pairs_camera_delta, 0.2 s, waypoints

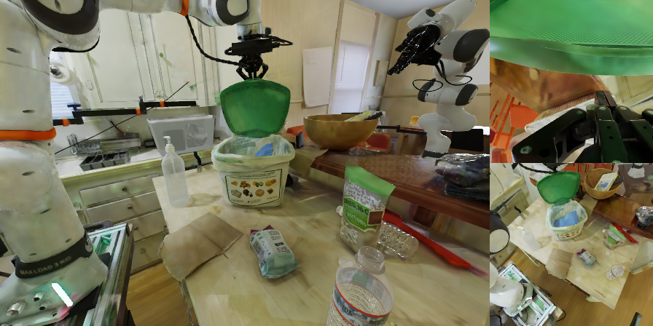R 37 -318 766, 11 73 67, -99 3 13, 0. Camera 381, -4 -94 -34

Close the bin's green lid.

position x=-2 y=+14 z=-39 rotation rx=-3.2 ry=-1.2 rz=+1.2 grip=+1
